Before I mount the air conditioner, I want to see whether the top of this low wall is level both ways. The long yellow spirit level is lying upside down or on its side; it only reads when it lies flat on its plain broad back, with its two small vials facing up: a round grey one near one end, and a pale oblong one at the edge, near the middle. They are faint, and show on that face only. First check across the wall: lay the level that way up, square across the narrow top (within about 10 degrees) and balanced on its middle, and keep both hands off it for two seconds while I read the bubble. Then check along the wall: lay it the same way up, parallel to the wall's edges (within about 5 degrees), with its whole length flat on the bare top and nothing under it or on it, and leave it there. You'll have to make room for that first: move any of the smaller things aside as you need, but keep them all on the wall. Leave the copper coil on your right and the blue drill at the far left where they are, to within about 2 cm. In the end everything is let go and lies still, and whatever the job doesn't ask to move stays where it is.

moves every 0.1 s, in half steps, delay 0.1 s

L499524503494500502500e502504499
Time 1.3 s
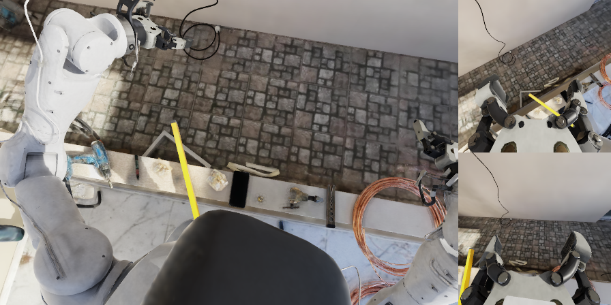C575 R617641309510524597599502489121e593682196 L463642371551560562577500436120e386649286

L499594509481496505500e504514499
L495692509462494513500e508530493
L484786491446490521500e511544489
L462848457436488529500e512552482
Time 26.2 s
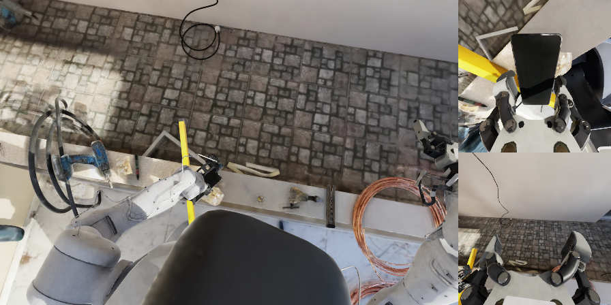C575 R617641309510524597599502489121e593682196 L469786293513598511566500425072e400692246

L447502501501522502490
L451500500500522500490
L444498500499534498490
L448502503499524503490
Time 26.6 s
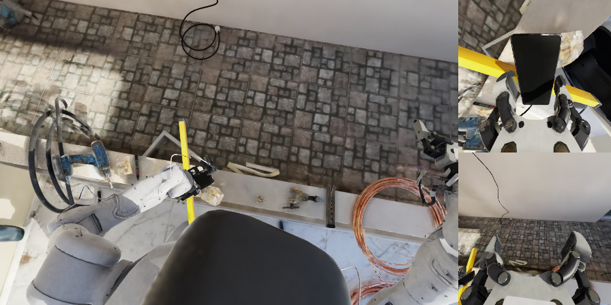C575 R617641309510524597599502489121e593682196 L459786294516598509549500413072e392687248

L449502501499522503490
L442502499499532498490
L446502504501522502490
L446502500499522503490
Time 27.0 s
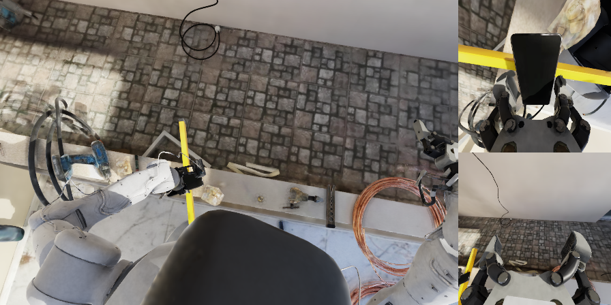C575 R617641309510524597599502489121e593682196 L448786295517598506532500405072e384681251

L439502498498534501490
L443502503501524502490
L445502502501522502490
L440502500500532500490
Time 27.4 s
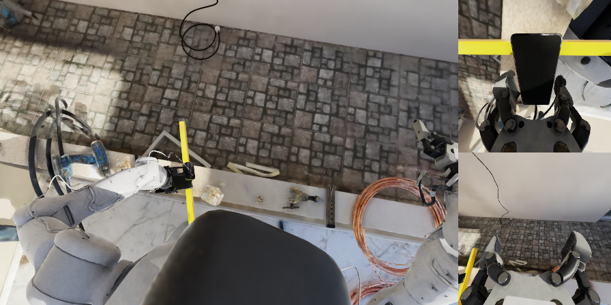C575 R617641309510524597599502489121e593682196 L438785295518598503513500401072e379675253

L445504502499522503490
L445504502499522503490
L439502502500532500490
L444504505499522503490
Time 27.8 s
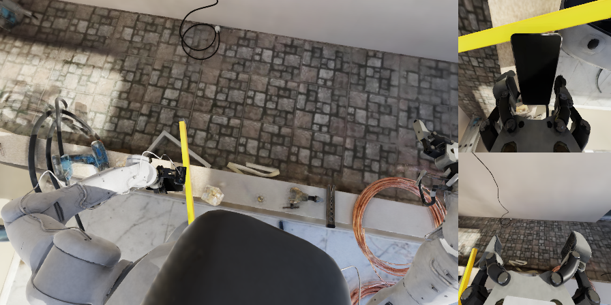C575 R617641309510524597599502489121e593682196 L430786295519598500496500400072e375670255

L467526502499510503490
L483550500500508500490
L484564498
L493564498
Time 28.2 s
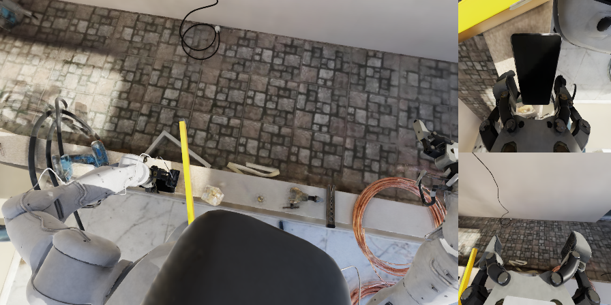C575 R617641309510524597599502489121e593682196 L421792296517598498483501401072e376670257

L500552500
L498540501
L499520503500500500514
L499506503500500500514
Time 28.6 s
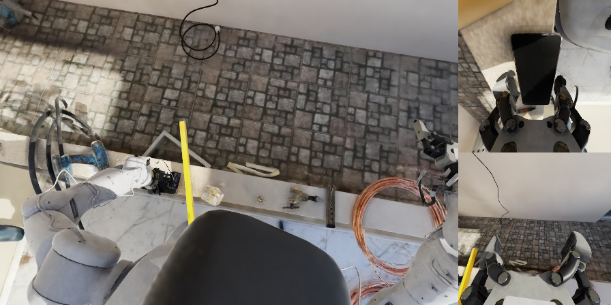C575 R617641309510524597599502489121e593682196 L421801296517598497483500402072e382676257

L499502503500500500512
L497502499500500500505
hold
hold
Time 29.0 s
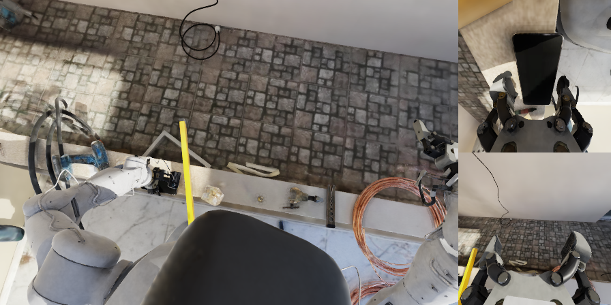C575 R617641309510524597599502489121e593682196 L421802296517598497483500402083e382676258

hold
L499486498
L497472499
L499464503
L500462500
L507450497500506500500
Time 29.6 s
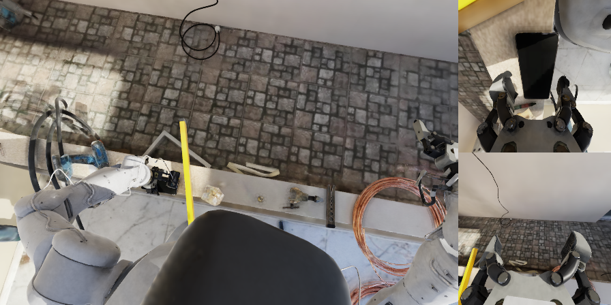C575 R617641309510524597599502489121e593682196 L420797296517598497483500402083e379674257

L511440496497512499500
L524454495497526497500e485466523
L529472493497536497500e501480530
L536486488496540495500
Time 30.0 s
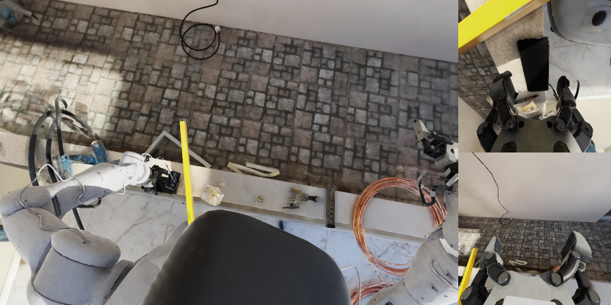C575 R617641309510524597599502489121e593682196 L422788295517598494473499404083e375667259

L535492491496538495500
L535494491496538495500
L536494492496538495500
L533494491497538497500
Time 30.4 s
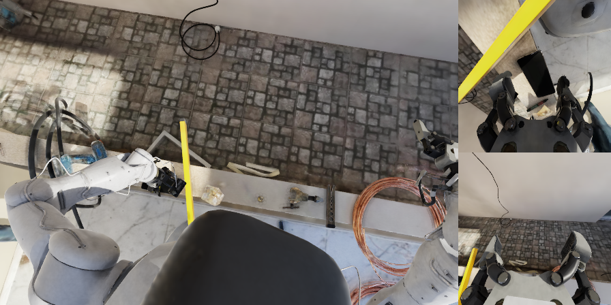C575 R617641309510524597599502489121e593682196 L430785292518597485444498417083e378667265

L533494491497536497500e525494542
L535494491495538498500e526490546
L531494497497540497500
L533494496497538497500
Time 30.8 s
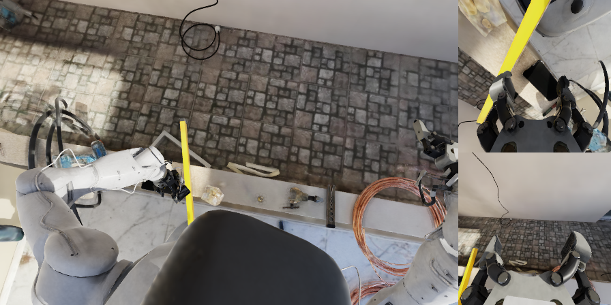C575 R617641309510524597599502489121e593682196 L437784290515596478423497436083e383667271

L531494492497538497500
L534494493497538497500
L532496494497536497500e538490541
L521496498497522499500e528488534
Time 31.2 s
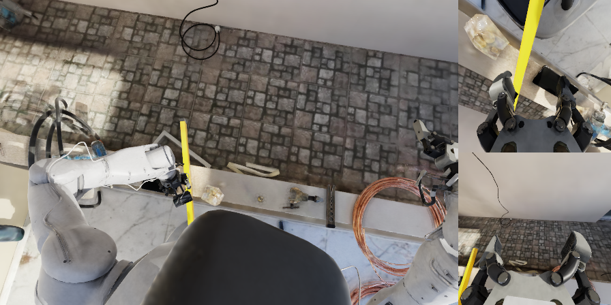C575 R617641309510524597599502489121e593682196 L444783287511595471408498460083e388667277

L513496501499518498500
L514498499499520498500
L518498497499520498500
L515498500499516498500
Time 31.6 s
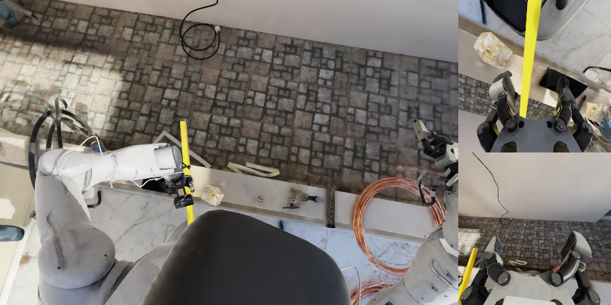C575 R617641309510524597599502489121e593682196 L447783286507595469403499474083e393665282

L513498499497514499500e523490521
L513498499497516499500e524490523
L513498501500518500500
L509498501500512500500
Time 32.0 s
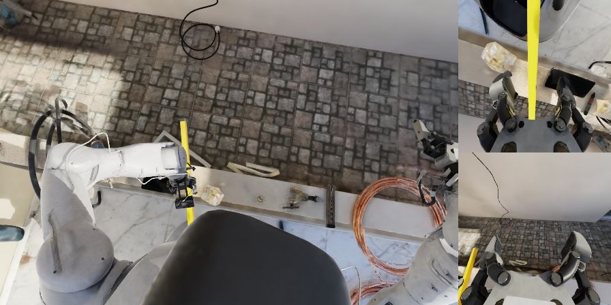C575 R617641309510524597599502489121e593682196 L450782285505594466401500484083e397664285

L504498500
L500500504
hold
hold
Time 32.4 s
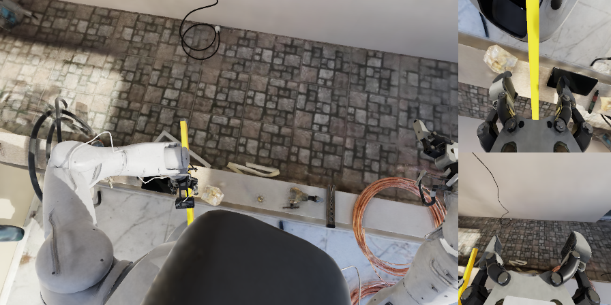C575 R617641309510524597599502489121e593682196 L451782285504594466401500489083e399664287

hold
L503510501506500500478
L504518500511500500478
L507520491511500500484
L507518491511500502495
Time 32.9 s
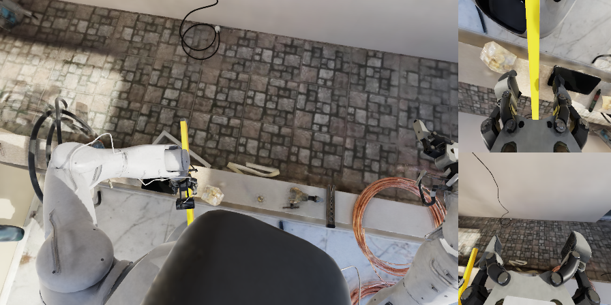C575 R617641309510524597599502489121e593682196 L451784286503595470401500489067e399665286

L505528491
L504538494e527516504
L500544500e532516505
L495544504
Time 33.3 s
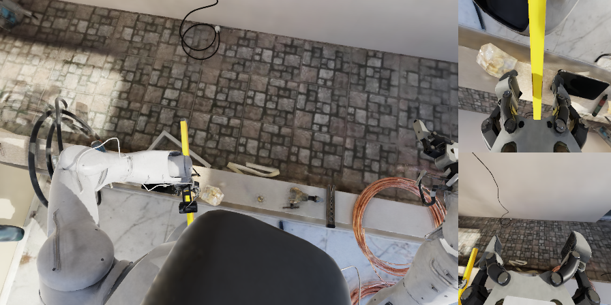C575 R617641309510524597599502489121e593682196 L453791285503597475401501489064e402669285

L496540501
L497538497
L497522497498500501460
L497508497498500501460
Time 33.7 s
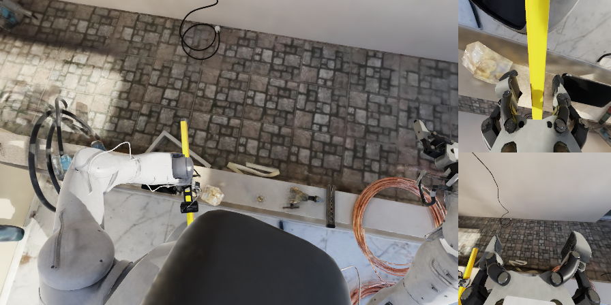C575 R617641309510524597599502489121e593682196 L453798285503597475401500490058e407673284

L497502499500500500460
L498502501500500500465
L500500500500500500475
L500500500500500500475
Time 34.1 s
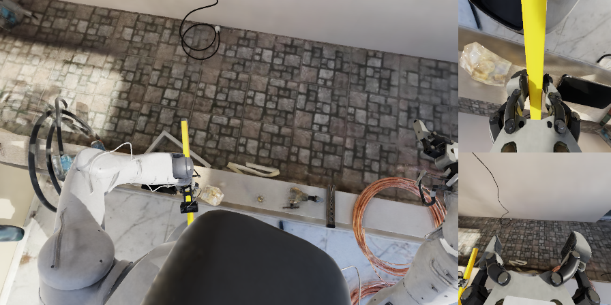C575 R617641309510524597599502489121e593682196 L452799285503597474401500490025e407673284

L500502500500500500475
L499474498
L500446500
L503430501
L509428505
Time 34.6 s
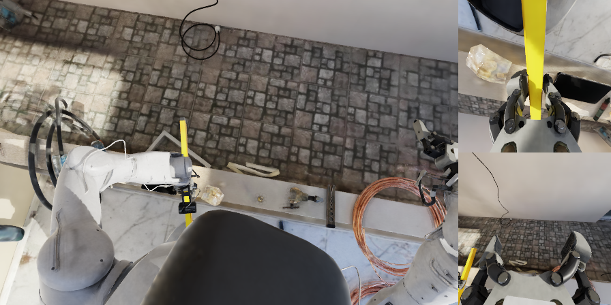C575 R617641309510524597599502489121e593682196 L451794284502597474401499490025e404670285

L508456503e484468513
L506484504e498484511
L501496504
hold
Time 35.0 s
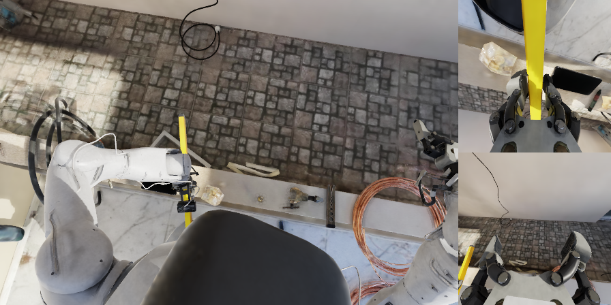C575 R617641309510524597599502489121e593682196 L452785285502597474401500489025e400664287

L504498500
hold
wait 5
R478506511501496504460 L510494505501488497490
R459510520503492507460 L519488510502476495490
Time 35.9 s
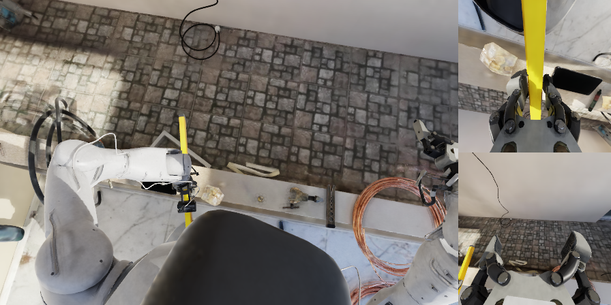C575 R616641310509524597599502490115e593682196 L453785285503597475401500488025e399664287

R439516530503488512468 L522484513502470495490
R433518533503486514487 L522484513500468496490
R446512526504488509500 L521486509500476496490e491494499
R447514525504488511500 L520488512500476496490e494492502
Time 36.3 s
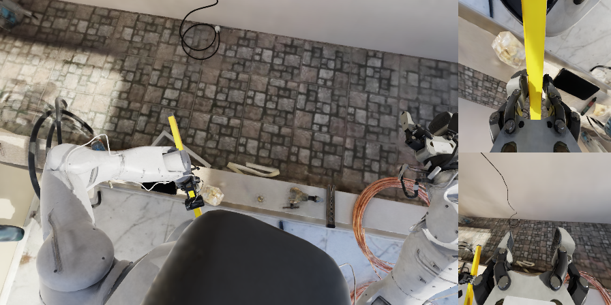C575 R606644315500522598599510497078e590685199 L458782287512597477405504468025e396665285

R439518526503488514500 L523486515502472495490
R445522524501490513500 L521488515503476497490
R444522522501490513500 L523488510501476497490
R438524522500490515500 L527486513501472497490
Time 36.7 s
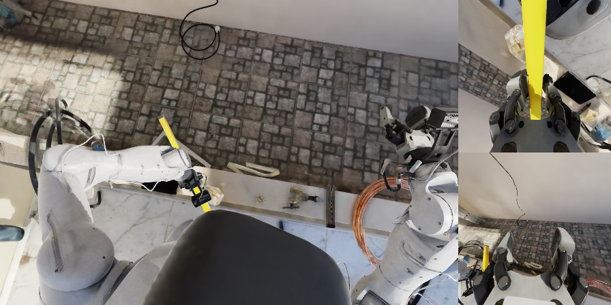C575 R595647320492519598598518505078e586687202 L462779290519596481413507451025e395665284

R443524518499490513500 L523488510501476497490e498498501
R443526518500490515500 L524490512501474497490e501496504
R438530518500490517500 L526488518501472497490
R444530516500492515500 L525490514501476497490
